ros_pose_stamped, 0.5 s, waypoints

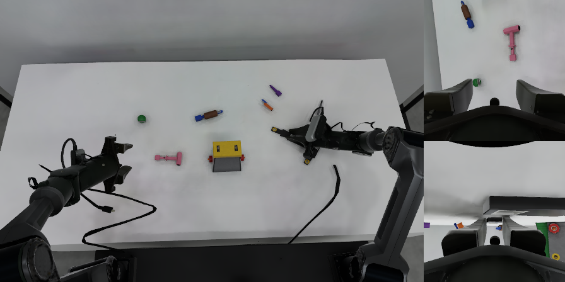R 422 -215 12, 34 80 -49, -92 40 1, 20. L 296 286 170, 55 -32 -78, -79 11 -60, 58. Camera 20 38 954, 38 2 -93, -1 -100 -2
right_pose: {position: {x: 0.4224, y: -0.2149, z: 0.0122}, orientation: {x: -0.471, y: 0.723, z: 0.282, w: 0.420}}
right_gripper: {position: 0.0202}
left_pose: {position: {x: 0.2964, y: 0.2862, z: 0.1697}, orientation: {x: -0.588, y: 0.736, z: -0.312, w: 0.121}}
left_gripper: {position: 0.0578}

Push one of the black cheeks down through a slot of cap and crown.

right_pose: {position: {x: 0.4236, y: -0.2152, z: 0.0102}, orientation: {x: -0.470, y: 0.727, z: 0.276, w: 0.418}}
right_gripper: {position: 0.0000}
left_pose: {position: {x: 0.2967, y: 0.2861, z: 0.1698}, orientation: {x: -0.589, y: 0.736, z: -0.313, w: 0.121}}
left_gripper: {position: 0.0585}
